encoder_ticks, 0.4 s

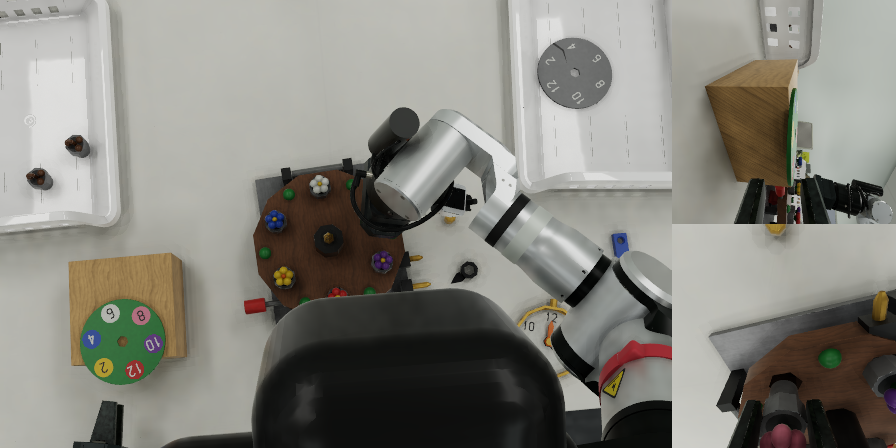R joints -52 -26 41 -78 -45 76 54, 365 -61 97, 3 20 -98, -99 15 0, 32. L joints 18 17 -4 -49 -3 -74 -14, 100 317 83, 98 -15 -15, 14 -3 99, 23. Camera 134 10 1181, 18 -1 -98, -7 -100 0
1460,1747,2514,1162,1540,2910,2659,32,2258,2242,2004,1494,2012,1205,1894,23

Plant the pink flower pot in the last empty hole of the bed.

1433,1772,2538,1201,1569,2939,2681,0,2258,2242,2004,1494,2012,1205,1894,23
